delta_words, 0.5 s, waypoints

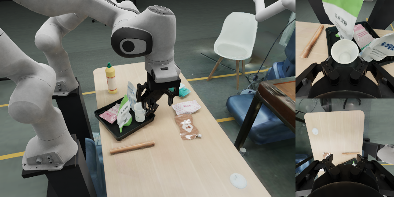R 34 491 562, 0 100 0, -97 0 -22, 85. L -30 840 915, -58 77 -27, -42 1 91, 85. Camera 909, 0 63 77, 100 0 0

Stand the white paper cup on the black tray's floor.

R right 0 tipaway 0 L right 48 up 100 away 22 tipaway 0 open 1
